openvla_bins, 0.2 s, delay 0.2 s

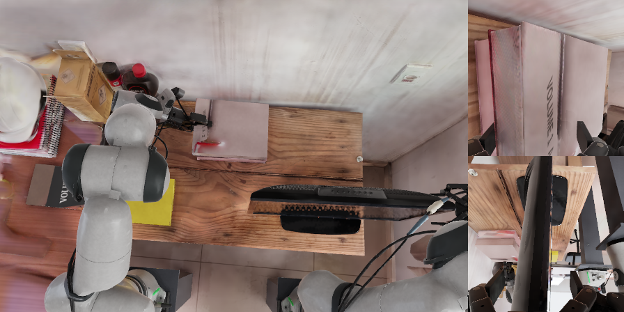R 582 157 1090, -82 8 57, -7 97 -23, 80. L -109 -108 1383, 76 19 62, 64 -14 -75, 89. Camera 1401, 0 -26 -97

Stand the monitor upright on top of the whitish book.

128 128 128 128 128 128 231 117 131 114 128 128 128 255
